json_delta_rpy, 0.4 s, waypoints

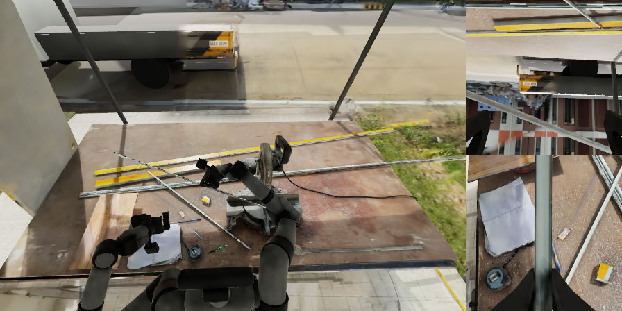R 453 87 380, 4 75 -66, 97 -19 -16, 12. L 283 260 418, 80 1 -60, -3 100 -3, 89. Camera -119 -39 1187, 68 -3 -73, -6 -100 -1

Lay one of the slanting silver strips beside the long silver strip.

{"right": {"position": {"x": -24.4, "y": -118.8, "z": 91.6}, "rotation": {"roll": 10.2, "pitch": -1.3, "yaw": -1.3}, "grip": 0.00}}
